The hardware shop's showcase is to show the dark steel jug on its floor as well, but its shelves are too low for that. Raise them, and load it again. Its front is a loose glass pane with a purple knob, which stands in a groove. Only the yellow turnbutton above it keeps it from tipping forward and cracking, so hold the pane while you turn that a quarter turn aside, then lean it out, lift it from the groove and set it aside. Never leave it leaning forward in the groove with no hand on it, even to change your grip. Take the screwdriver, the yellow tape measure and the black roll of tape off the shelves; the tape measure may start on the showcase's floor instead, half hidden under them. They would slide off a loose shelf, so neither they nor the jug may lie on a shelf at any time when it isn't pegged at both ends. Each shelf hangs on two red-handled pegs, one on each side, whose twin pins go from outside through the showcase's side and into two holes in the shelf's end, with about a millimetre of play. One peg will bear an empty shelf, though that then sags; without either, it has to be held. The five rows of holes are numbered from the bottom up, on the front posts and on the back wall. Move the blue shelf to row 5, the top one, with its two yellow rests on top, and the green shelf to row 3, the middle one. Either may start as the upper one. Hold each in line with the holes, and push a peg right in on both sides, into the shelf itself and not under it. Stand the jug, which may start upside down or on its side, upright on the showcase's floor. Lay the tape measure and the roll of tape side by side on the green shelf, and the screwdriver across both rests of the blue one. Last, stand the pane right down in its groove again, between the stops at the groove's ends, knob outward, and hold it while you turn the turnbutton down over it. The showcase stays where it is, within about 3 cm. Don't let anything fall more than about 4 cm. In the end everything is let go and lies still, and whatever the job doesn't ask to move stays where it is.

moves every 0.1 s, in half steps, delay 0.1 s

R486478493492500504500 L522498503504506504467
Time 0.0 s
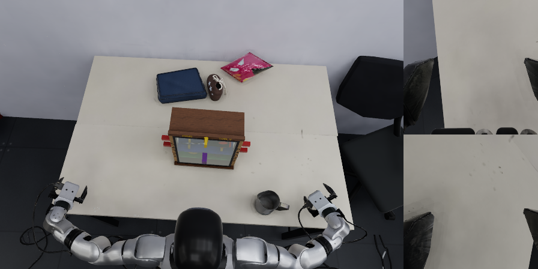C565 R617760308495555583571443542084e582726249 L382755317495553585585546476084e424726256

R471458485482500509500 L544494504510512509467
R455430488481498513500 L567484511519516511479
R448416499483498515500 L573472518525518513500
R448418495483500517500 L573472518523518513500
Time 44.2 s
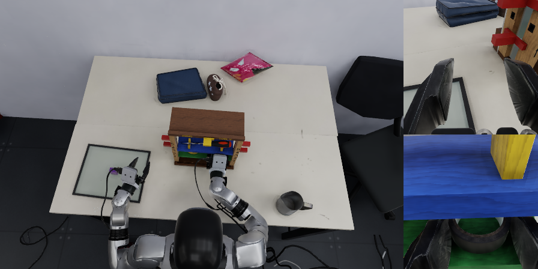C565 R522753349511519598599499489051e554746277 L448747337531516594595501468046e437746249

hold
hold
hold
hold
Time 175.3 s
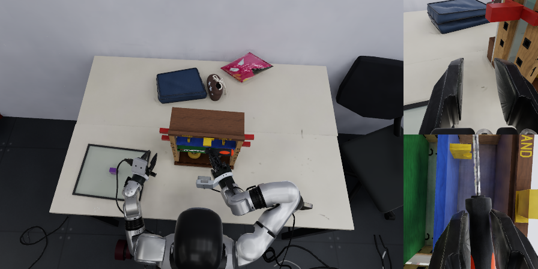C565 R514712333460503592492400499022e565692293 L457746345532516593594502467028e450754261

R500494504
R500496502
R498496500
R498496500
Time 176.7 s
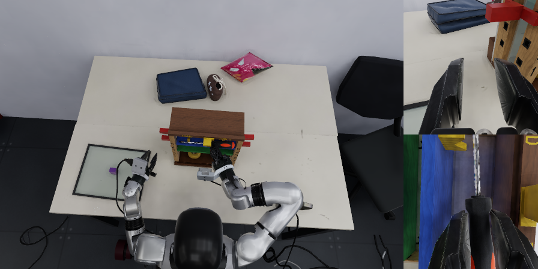C565 R515711340460502592493400499022e566690291 L457746345532516593594502467028e450754261

R502500538
R502500532
R499498526
R499498516
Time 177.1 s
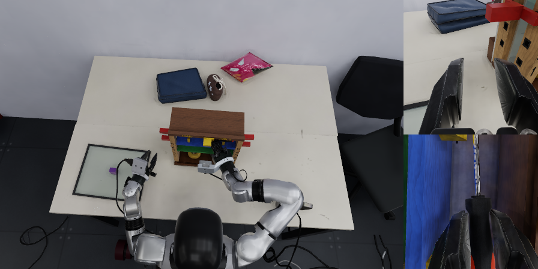C565 R516712346460502592493400499022e566690291 L457746345532516593594502467028e450754261

R496498506
R496498500
R496498498
R496504498492500498490
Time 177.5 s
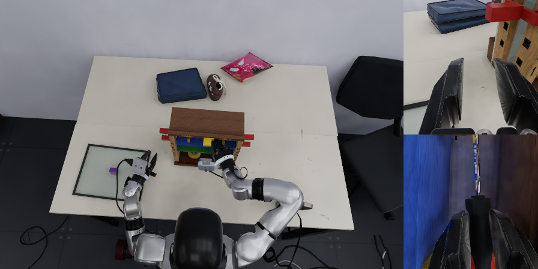C565 R516712347461502592493400499022e566690291 L457746345532516593594502467028e450754261

R496510498482500497490
R498518500474502497490
R500520500472502497490
R500518500472504497490
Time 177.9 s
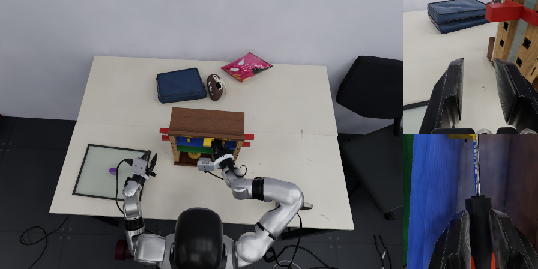C565 R515713347461512591490401508022e566688291 L457746345532516593594502467028e450754261

R500516500472504497490
R500512500480502499490
R500512500488502499490
R500512498492502500490
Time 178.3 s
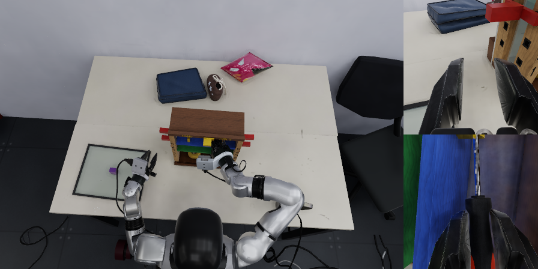C565 R515714347462522590489403520022e565686290 L457746345532516593594502467028e450754261

R502510498494502500490
R502508498
R502508498
R502508498
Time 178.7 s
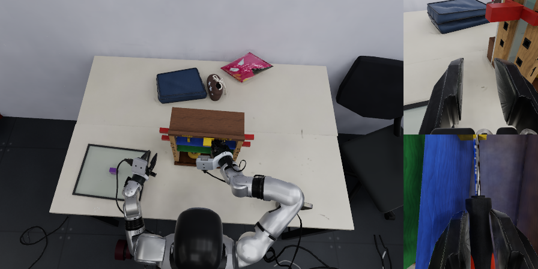C565 R515715347462523590489403521022e565686290 L457746345532516593594502467028e450754261

R502506500
R500506500
R502506500
R502504500
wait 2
R500502500498500500514 L509490482500498500540
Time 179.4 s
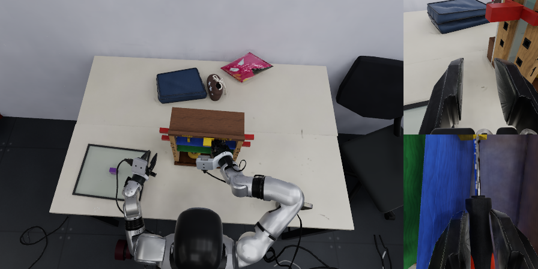C565 R515715347462524589489403521022e565686290 L457746345532516593594502467028e450754260

R500502500500500500514 L518480463500496500540
R500496500502500500510 L529468444500494500535
R498488502 L533460438500492500516
R496488502 L526468453500494500506
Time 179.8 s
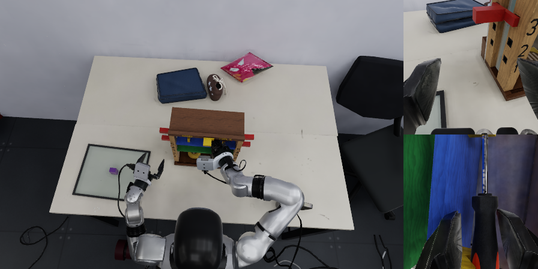C565 R516717347463527589489404525034e565686290 L460743338530517594595503469072e451755256

R496488500 L530474458498492500500
R496490500 L538478460498490498500
R497488488 L562488465496488498500
R495486476 L589496473496494496500
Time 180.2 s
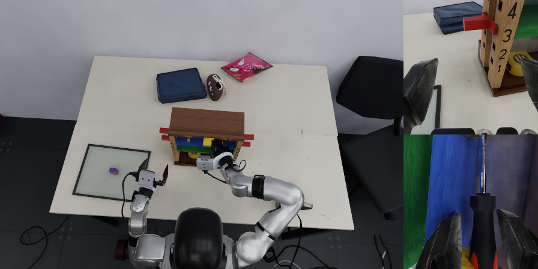C565 R516716347464526589489403523034e565686290 L464738331520520596597508478075e447752253

R495490478 L575494482499498488500
R497492480 L565512485497492486500
R499492478500496502500 L564524489497488490500
R499492476 L568522493502490498500e548534536
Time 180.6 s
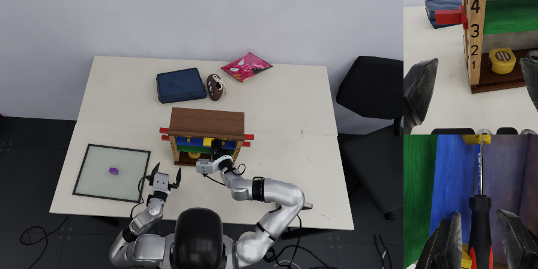C565 R515715343463526589488403523034e566685288 L478740329517520596598501482075e439747256

R503496476500484500500 L556542501500492504500e537524522
R507500474500474500500 L545562514498490504500
R511500475502472498500 L535564518498490502500
R502506470500466498500 L531564522500492502500
